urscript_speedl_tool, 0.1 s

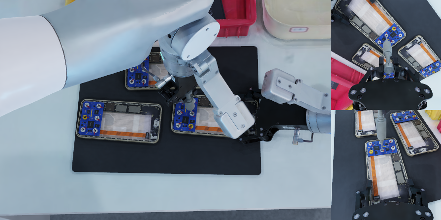R 71 837 268, -82 54 20, 24 -1 97, 63. L -26 745 282, 0 100 1, -77 1 -64, 15. Camera 861, -8 94 32, 100 8 0

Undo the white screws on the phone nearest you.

speedl(in_tool([0.000, 0.000, 0.000, 0.00, 0.00, 0.00]), a=5) # right
rq_move(29) # right
speedl(in_tool([0.000, 0.000, 0.000, -0.01, 0.00, -1.52]), a=5) # left
rq_move(255) # left
